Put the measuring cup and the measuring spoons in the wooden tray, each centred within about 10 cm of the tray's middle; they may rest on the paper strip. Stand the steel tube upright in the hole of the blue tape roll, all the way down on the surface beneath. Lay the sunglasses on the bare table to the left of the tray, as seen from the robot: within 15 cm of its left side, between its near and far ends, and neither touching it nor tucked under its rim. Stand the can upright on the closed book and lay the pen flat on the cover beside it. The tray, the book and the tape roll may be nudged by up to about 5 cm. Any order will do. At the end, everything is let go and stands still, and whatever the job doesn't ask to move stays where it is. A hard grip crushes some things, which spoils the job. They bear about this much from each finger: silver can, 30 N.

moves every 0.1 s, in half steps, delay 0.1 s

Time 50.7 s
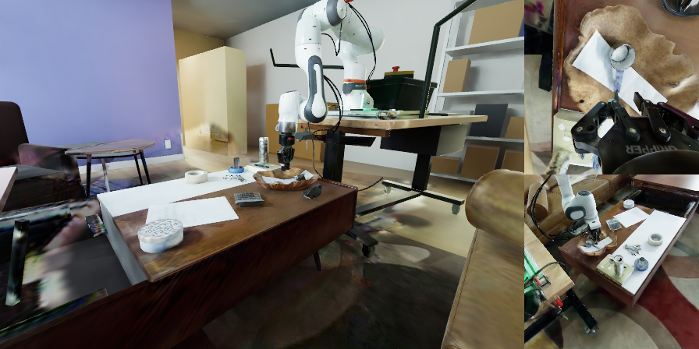C515 R525568524498600501447500415042e562402539

R335490535506480508500
R328510534504480509500
R323524532504478509500
R320534531504478509500
R316540532503478512500
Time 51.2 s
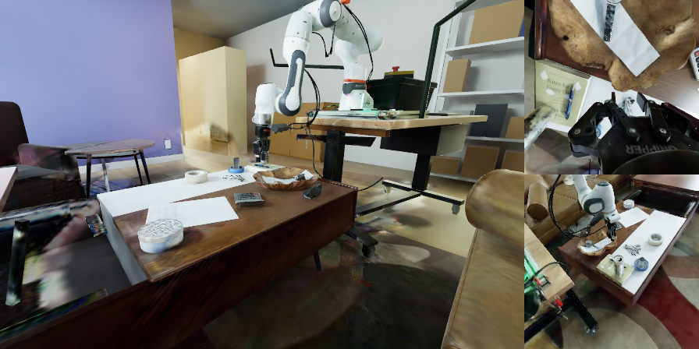C515 R495560532493600504456501410048e559402544

R331546526502482510500
R349552523501484508500
R396550510502490506500
R436544502502492506500
R467538494502494504500
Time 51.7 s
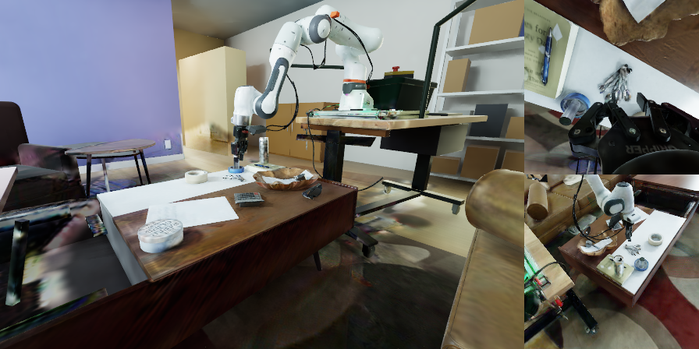C515 R470562538489599505463500407048e553413551

R484532492502494504500
R488526496
R490522497
R491520499
R492514501
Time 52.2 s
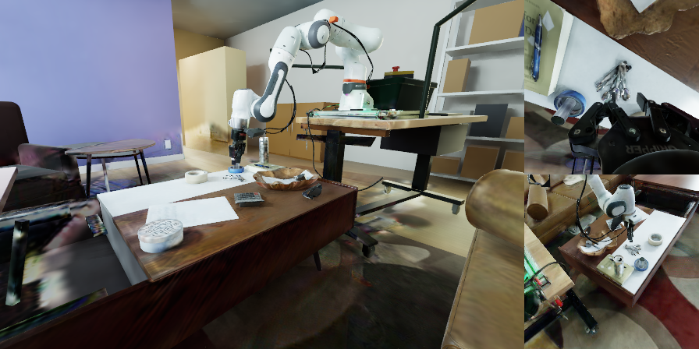C515 R468565537488599505466501406048e553418552

R494506502
R496500502
hold
R501496497
R503498497
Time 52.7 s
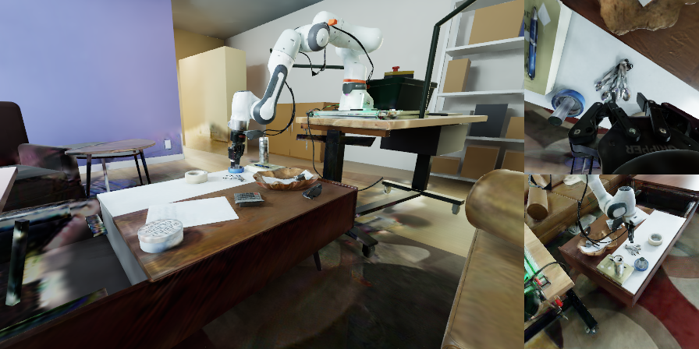C515 R467567537487599505466501406048e553420552

R503498497
R504498498
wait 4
R504520500498502501500
R506544500
R507570501
